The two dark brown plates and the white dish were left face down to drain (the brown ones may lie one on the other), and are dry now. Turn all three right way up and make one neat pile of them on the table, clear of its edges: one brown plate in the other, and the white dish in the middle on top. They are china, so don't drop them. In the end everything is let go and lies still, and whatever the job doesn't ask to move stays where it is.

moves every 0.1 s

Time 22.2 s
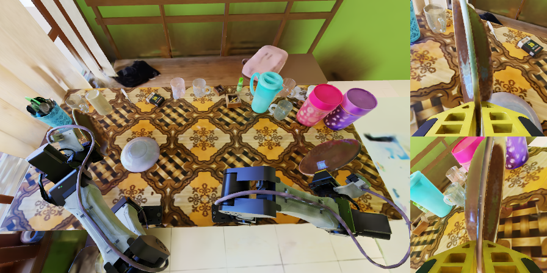C561 R600641297534533588575546454004 L398638323477550584594488532004

R493508509488494491498 L498492513493498524497
R493508509487494490498 L497490515494497526497
R494508508488495492498 L492489513495495525497
R493507508489494491498 L496488516497496526497
R493508508488494489498 L495487517498496528497
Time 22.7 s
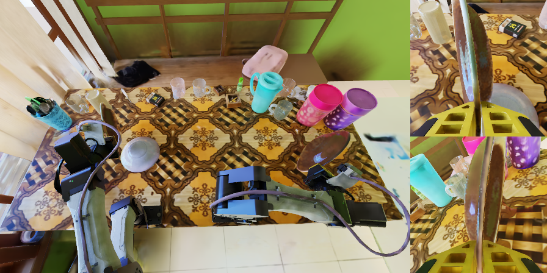C561 R596641302530536588584534458004 L411641328484555582599506515004

R495509506489495491498 L489486515500493526497
R494508507489495490498 L493485519502495527497
R494508508489494488498 L495485522503495528497
R496508506490496490498 L489482521505493526497
R496508507490495488498 L494482523507495526497
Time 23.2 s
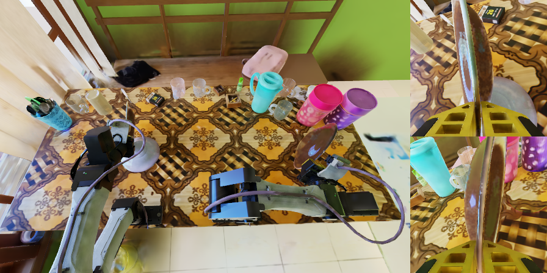C561 R592641306525539589591521465004 L423645332488559580597525495004

R497508507489495486498 L495481524509495528497
R499508505490496488498 L490479522510492525497
R498507505490495486498 L497481524511495525497
R499506505490495484498 L498482525512495526497
R500506504491496486498 L492480523513492523497
